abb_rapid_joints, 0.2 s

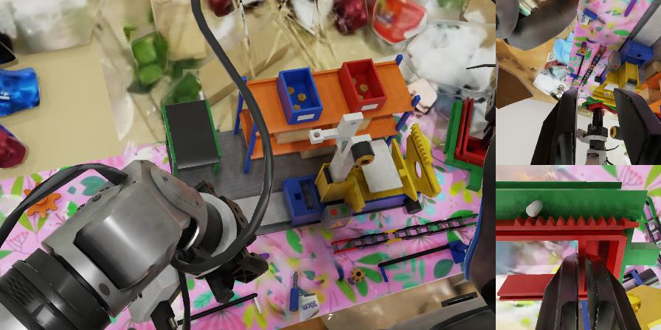R joints -97 -59 136 25 -109 -25 -41, 264 -281 81, -6 -3 -100, -82 58 3, 5. L joints -90 99 -66 -45 104 -55 45, 159 98 212, -4 -52 -85, 97 18 -16, 27. Camera 20 194 715, 40 -21 -89, -28 -95 10
T_ROB_R: MoveAbsJ [-97.5,-59.5,135.9,25.1,-108.8,-24.9,-40.6], vmax, fine, tool0;
T_ROB_R: g_MoveTo 4.9;
T_ROB_L: MoveAbsJ [-89.6,98.8,-66.3,-45.3,103.6,-55.2,45.3], vmax, fine, tool0;
T_ROB_L: g_MoveTo 27.0;

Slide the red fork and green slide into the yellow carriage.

T_ROB_R: MoveAbsJ [-94.0,-56.4,136.1,31.2,-108.8,-22.8,-41.8], vmax, fine, tool0;
T_ROB_R: g_MoveTo 0.0;
T_ROB_L: g_MoveTo 28.4;
